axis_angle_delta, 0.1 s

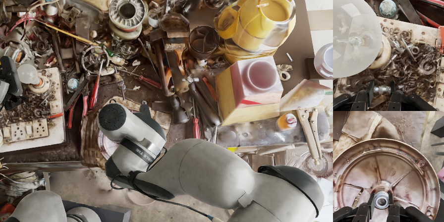R 320 220 47, 0 0 -100, -90 -43 0, 26. L 391 610 64, 12 -18 -98, -85 -53 -1, 32. Camera 187 60 1212, 21 4 -98, 20 -98 0

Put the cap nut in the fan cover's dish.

right position: 0.1 -0.1 -0.2; rotation: 0.40 -0.92 0.03 0.5; gripper: 3.9
left position: -0.3 0.0 1.1; rotation: -0.52 0.00 -0.85 0.1; gripper: 0.0
